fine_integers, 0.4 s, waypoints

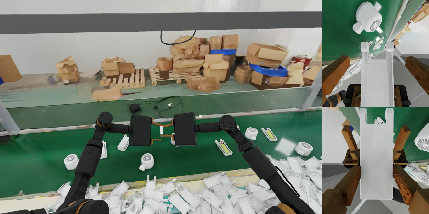R 604 -4 169, 25 92 -31, -76 -1 -65, 36. L 635 19 132, 32 -87 -38, 76 0 65, 66. Base. Camera 54 1 654, 84 1 -54, 1 -100 -1
60376,-427,16946,-16301,9830,3824,3642,63522,1931,13235,16577,10751,-2882,6589,0,0,0

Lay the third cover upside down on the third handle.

60362,-359,17087,-16365,9775,3790,2604,63354,1978,13237,16565,10727,-2984,7162,18,-20,-5
